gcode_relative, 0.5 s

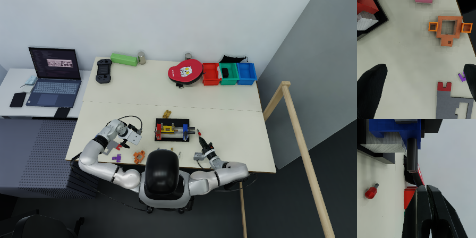R 284 -169 98, 86 51 -4, 4 1 100, 1. L 241 188 144, 3 -28 -96, -88 44 -15, 79. Camera -155 -40 1126, 48 0 -88, 3 -100 2

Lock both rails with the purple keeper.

T1 G91 G1 X0.0 Y0.0 Z0.0 A0.0 B0.0 C0.0 S1.6
T2 G91 G1 X-23.6 Y47.2 Z-36.2 A-4.1 B4.8 C10.8 S80.1
